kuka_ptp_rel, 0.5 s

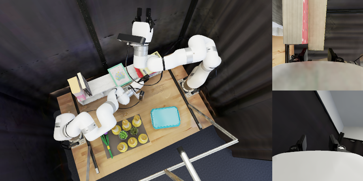R joints -53 -5 39 79 232 105 51, 299 -195 785, 65 -36 67, -73 -52 44, 49. L joints -24 39 38 73 170 48 -107, 158 -189 207, 27 -96 0, 0 0 100, 47. Camera -294 112 1481, 29 -13 -95, -41 -91 0

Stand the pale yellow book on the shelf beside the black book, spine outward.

R: GRIP(50.4)
L: PTP_REL {A1 0.70, A2 0.62, A3 -0.07, A4 1.02, A5 0.48, A6 -0.34, A7 -0.56}
L: GRIP(47.6)
